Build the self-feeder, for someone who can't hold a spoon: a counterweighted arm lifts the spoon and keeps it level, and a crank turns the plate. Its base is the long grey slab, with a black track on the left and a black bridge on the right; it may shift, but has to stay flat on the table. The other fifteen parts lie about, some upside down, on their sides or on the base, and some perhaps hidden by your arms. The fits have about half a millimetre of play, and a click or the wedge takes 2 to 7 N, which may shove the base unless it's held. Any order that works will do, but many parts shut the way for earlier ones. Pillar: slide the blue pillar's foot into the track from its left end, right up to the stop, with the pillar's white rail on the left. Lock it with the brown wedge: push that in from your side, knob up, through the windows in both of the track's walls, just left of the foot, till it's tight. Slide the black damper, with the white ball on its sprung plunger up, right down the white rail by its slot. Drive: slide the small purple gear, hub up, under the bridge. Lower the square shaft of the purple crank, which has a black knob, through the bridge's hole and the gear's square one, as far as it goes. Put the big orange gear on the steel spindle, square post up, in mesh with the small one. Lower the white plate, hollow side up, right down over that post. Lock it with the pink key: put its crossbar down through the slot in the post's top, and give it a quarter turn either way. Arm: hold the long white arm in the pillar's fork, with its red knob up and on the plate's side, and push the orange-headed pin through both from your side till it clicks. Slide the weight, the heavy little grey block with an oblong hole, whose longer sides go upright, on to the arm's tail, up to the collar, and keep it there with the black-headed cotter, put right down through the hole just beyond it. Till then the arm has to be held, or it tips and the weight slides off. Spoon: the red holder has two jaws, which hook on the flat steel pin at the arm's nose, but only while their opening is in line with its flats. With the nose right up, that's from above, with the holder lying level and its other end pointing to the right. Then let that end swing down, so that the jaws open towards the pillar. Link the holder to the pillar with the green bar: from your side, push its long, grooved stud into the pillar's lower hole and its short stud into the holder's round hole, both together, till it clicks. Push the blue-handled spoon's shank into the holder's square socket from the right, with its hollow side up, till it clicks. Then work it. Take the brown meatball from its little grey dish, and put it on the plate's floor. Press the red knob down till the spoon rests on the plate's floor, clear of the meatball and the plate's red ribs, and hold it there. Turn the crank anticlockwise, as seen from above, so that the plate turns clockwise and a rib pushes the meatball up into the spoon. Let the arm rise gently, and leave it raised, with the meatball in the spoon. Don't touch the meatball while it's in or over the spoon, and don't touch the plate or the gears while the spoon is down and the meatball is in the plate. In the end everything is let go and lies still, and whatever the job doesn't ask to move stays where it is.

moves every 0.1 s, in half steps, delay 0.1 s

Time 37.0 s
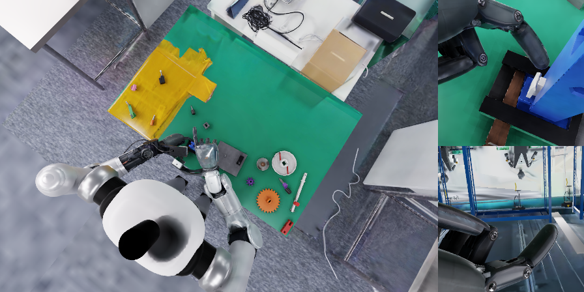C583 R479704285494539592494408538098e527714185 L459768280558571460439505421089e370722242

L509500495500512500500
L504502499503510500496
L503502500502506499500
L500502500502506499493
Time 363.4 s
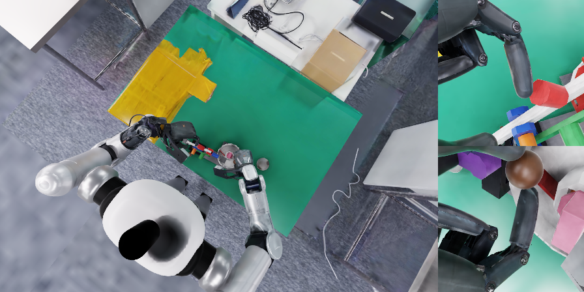C583 R523764264505600495496505600021e543706181 L470727280524586454404514477031e384720268

R497510500
R496510498
R496510498
R496510498
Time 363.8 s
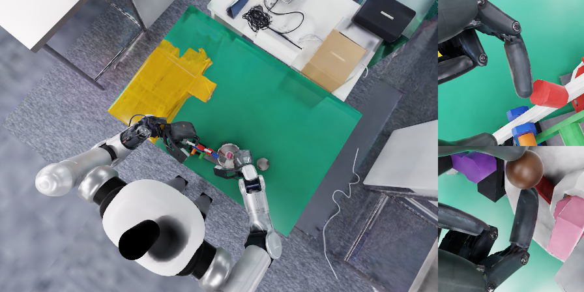C583 R523766264505600495496505600021e543706181 L470727280524586454404514477031e384720268

R496506498
R496502498
R496502498
R496502498
R497502500
hold
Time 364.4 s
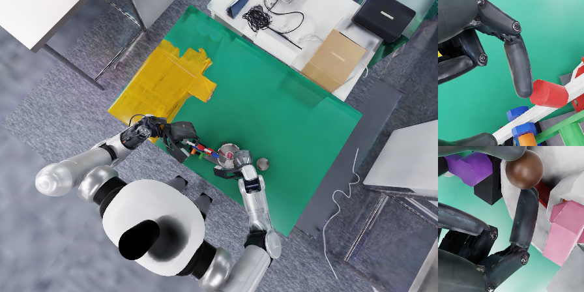C583 R522767264505600495496505600021e543706181 L470727280524586454404514477031e384720268

hold
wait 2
R500500500500500500514
R500500500500500500514
R500500500500500500506
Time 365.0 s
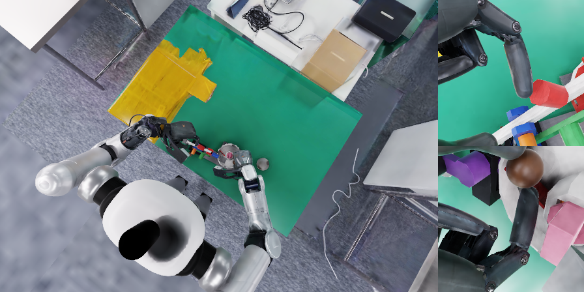C583 R522767264504600495496506600023e542706182 L470727280524586454404514477031e384720268

hold
hold
hold
R500488500
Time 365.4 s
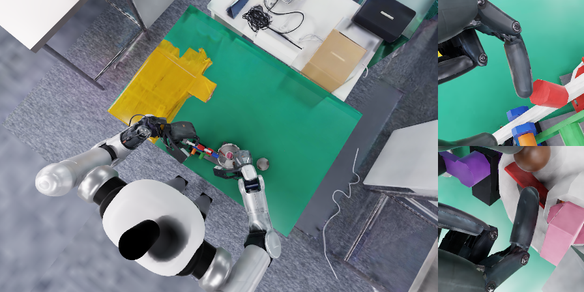C583 R522767264504600495496506600025e543706181 L470727280524586454404514477031e384720268

R500478500
R501472502
R503472500
R503472500
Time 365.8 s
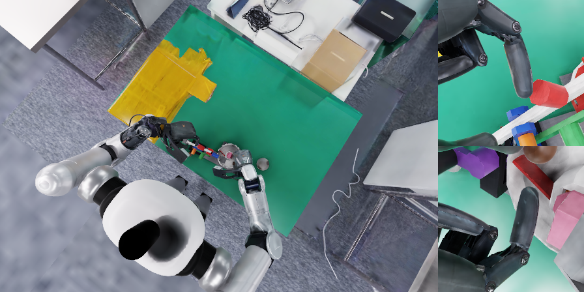C583 R521763264504600494495506600025e544706181 L470727280524586454404514477031e384720268

R504472499
R510474497502506506500
R518476494504510512500
R523480487505510514500
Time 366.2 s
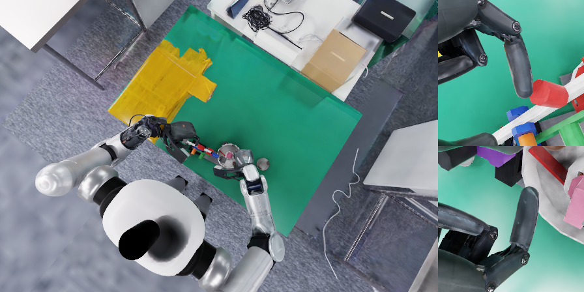C583 R522757263501600495497505600025e545705179 L470727280524586454404514477031e384720268

R517484489506508511500
R520490490507510512512
R521490489507512515512
R529492485508514517507
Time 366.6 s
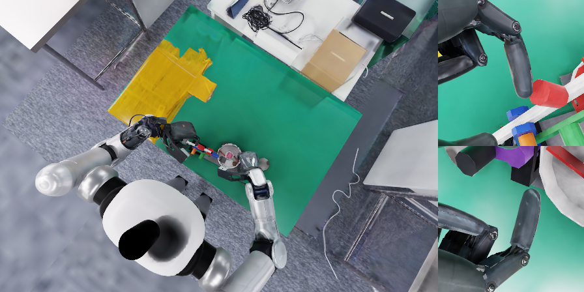C583 R526754262492600500504500600032e547705174 L470727280524586454404514477031e384720268

R520494490506510511500
R520496490505512509512
R520492493506512511512
R525494491506514511508
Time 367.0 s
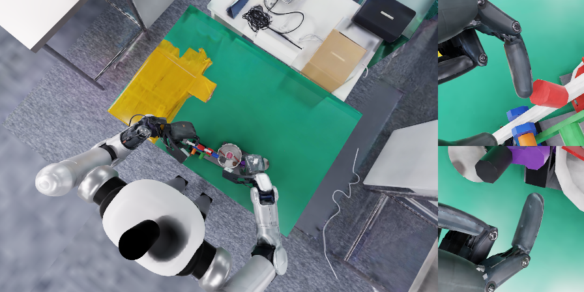C583 R530752260484598506512496599041e548706169 L470727280524586454404514477031e384720268

R522494493506512511500
R515496493503508508500
R514496495502508506500
R516496495503508508500
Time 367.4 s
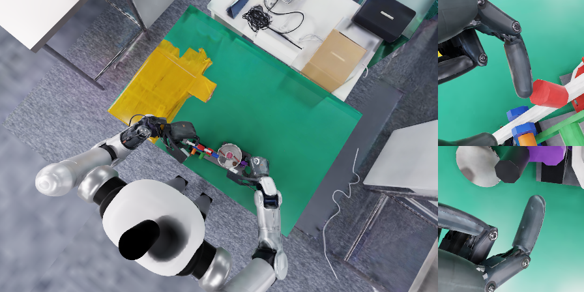C583 R534751259478597510519494598044e548706166 L470727280524586454404514477031e384720268

R518496497505508506500
R516496495504508505500
R514496495502508506500
R512496496502508506500
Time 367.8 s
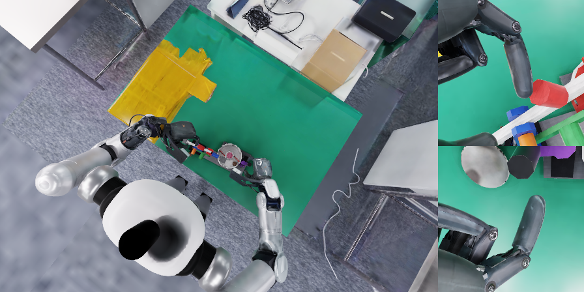C583 R536750258474596514524492597044e548707164 L470727280524586454404514477031e384720268

R512498496504506505500
R512498496502506503500
R508500497
R507502500501504504500
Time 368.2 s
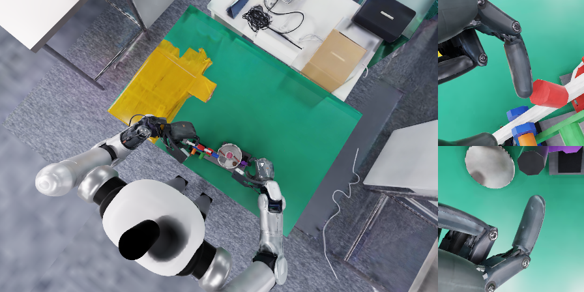C583 R538750258472595517528491596044e548707162 L470727280524586454404514477031e384720268

R507502500501506504500
R509504498501506504500
R509504498504506505500
R509504498504506505500
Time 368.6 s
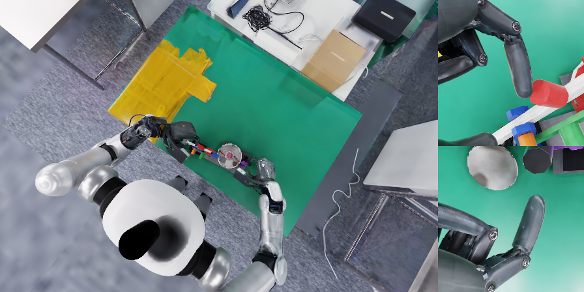C583 R540750258470594519532491594044e548707161 L470727280524586454404514477031e384720268

R508504497501506504500
R507502500501506504500
R510502500504506505500
R509504498504508505500
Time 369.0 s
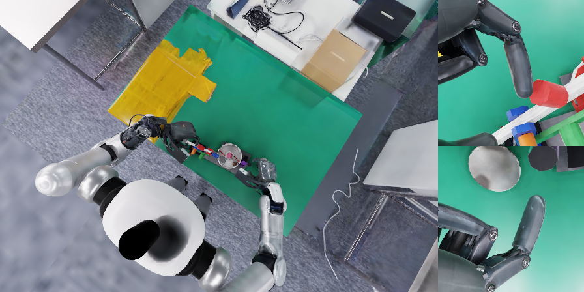C583 R541750258469592522535490593044e547708161 L470727280524586454404514477031e384720268

R506504498501506504500
R502502499
R502500499
hold
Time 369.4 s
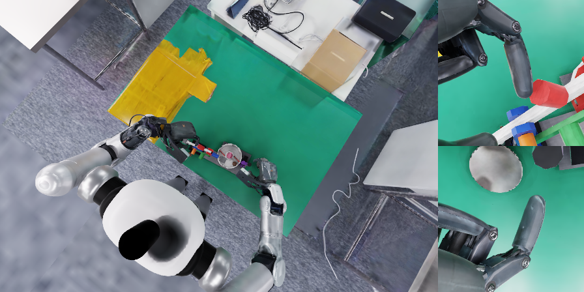C583 R542751258467591524538490592044e547708160 L470727280524586454404514477031e384720268

hold
R497512502 L506508498
R494522505 L510514497500502500500
R492520503 L508512497
R491520505 L509506498
R489524506 L510506497e495494516
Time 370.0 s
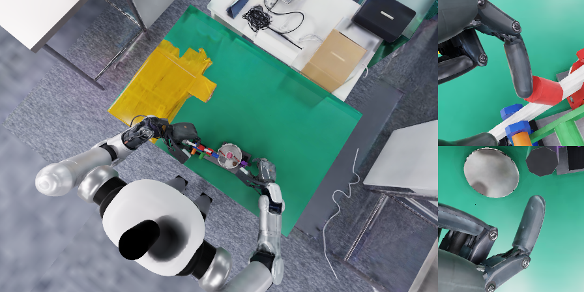C583 R542754258467591524539490592044e546709161 L471729279523586454403514478031e384719268

R491518505 L509504498e493494518
R492518503500498500485 L507506500
R491524505500500500485 L512506496
R491518505500500500493 L509504495
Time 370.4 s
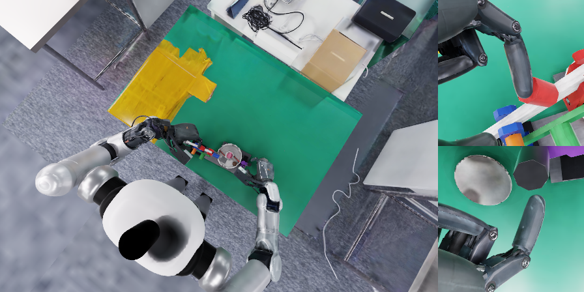C583 R540758259467591524539490592038e544710163 L473730278523585454404514478031e383719270

R494508502500498500490 L509504495
R497506502500498500489 L514506495
R497504502500500500488 L517508492
R498500501500500500493 L515508493
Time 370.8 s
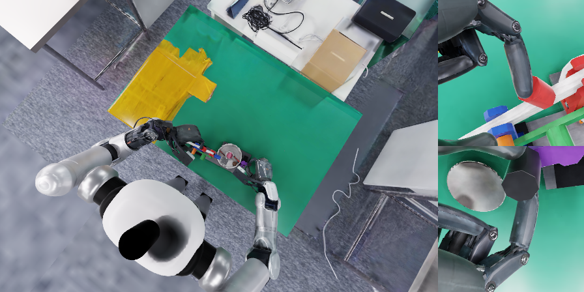C583 R539760260467591523538490592020e543711164 L475731277523586454404514478031e385719270

L515508493
L514510495
L514510495
L512510496
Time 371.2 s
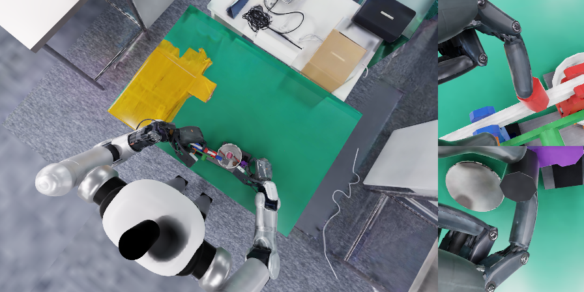C583 R539760260467591524538490592018e543711164 L477733276523586454404514478031e387719269

L510506497
L508506497
L508506497
L508508497
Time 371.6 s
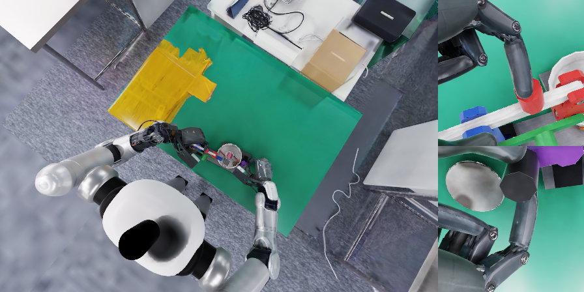C583 R539760260467591524538490592018e543711164 L479735275523586454404514478031e387719269

L506504498
L506504498
L507504500
L506506498
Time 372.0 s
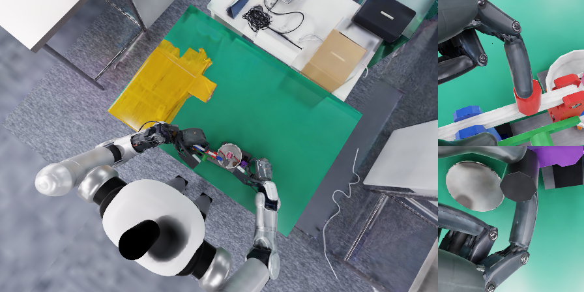C583 R539760260467591524538490592018e543711164 L480736274523586454404514478031e388719269

L506506498
L504504499
L504504499
L504504499
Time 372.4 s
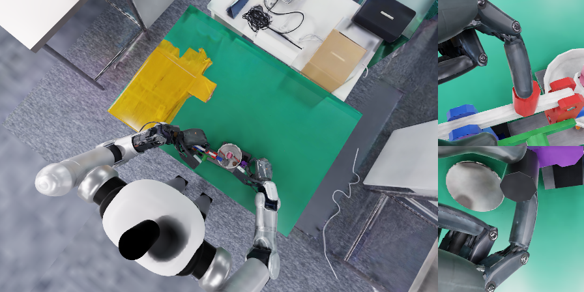C583 R539760260467591524538490592018e543711164 L481737274523586454404514478031e388719268

L506506498
L506506498
L504506499
L503504500
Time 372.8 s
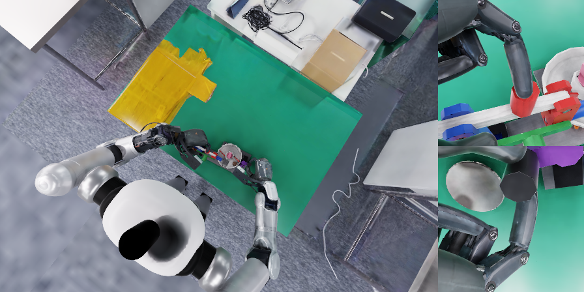C583 R539760260467591524538490592018e543711164 L481738274523586454404514478031e389719268

L504504499
L504506499
L503504500
hold
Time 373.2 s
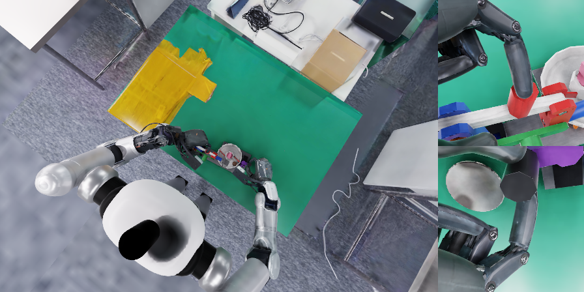C583 R539760260467591524538490592018e543711164 L482739274523586454404514478031e389719268

hold
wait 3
R502500509
R504500515
R503500520
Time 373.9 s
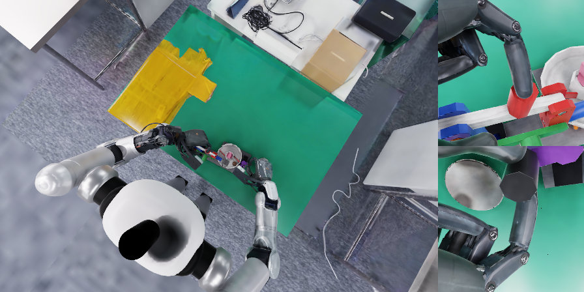C583 R539760261467591523538490592018e543711165 L482739274523586454404514478031e389719268

R499500521
R496500521
R495500519
R490500520
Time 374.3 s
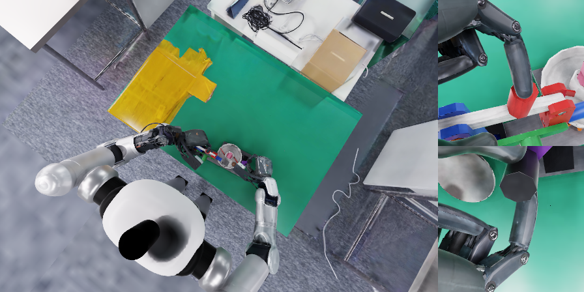C583 R539760265467591523538490592018e542711169 L482739274523586454404514478031e389719268

R489500519
R485500517
R484500515
R481500512
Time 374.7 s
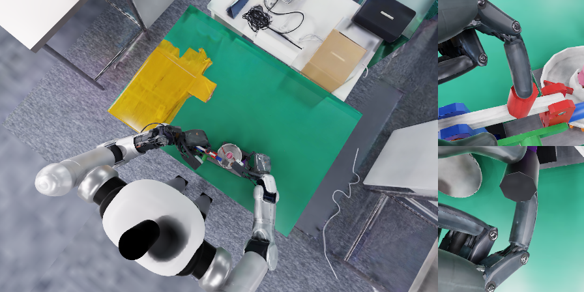C583 R537760268467591523538490592018e541711172 L482739274523586454404514478031e389719268

R479500509
R478500507
R475500504
R477502500
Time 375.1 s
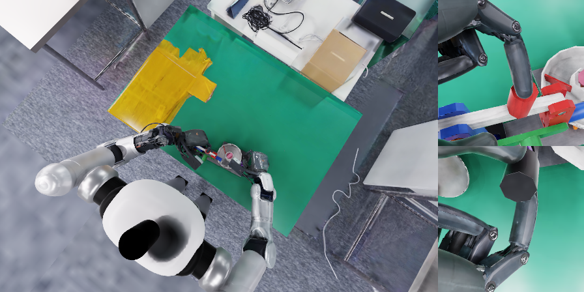C583 R534760270467591524539490592018e540711173 L482739274523586454404514478031e389719268

R479502499
R485502497
R486502495
R485504494
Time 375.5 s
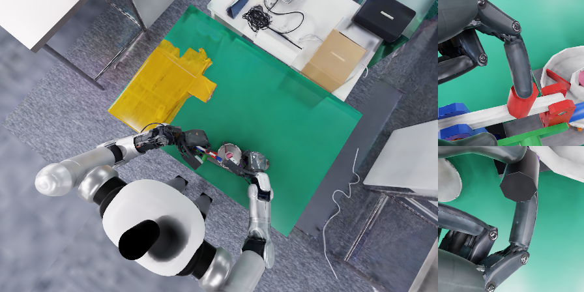C583 R531760269467591524538490592018e539712173 L482739274523586454404514478031e389719268

R487504493
R491504495
R494502495
R494502495
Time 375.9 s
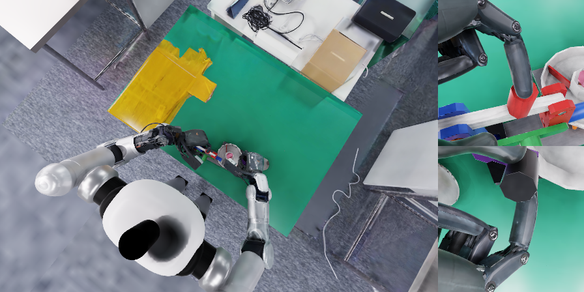C583 R529760269467591524538490592018e538713171 L482739274523586454404514478031e389719268

R492502493
R492502493
R492502493
R494504492
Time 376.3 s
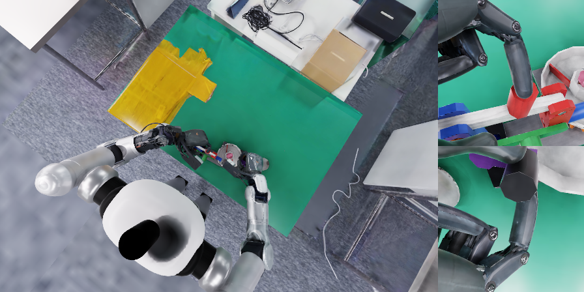C583 R528760268467591524538490592018e538713170 L482739274523586454404514478031e389719268

R494504492
R493502490
R494502492
R495504491
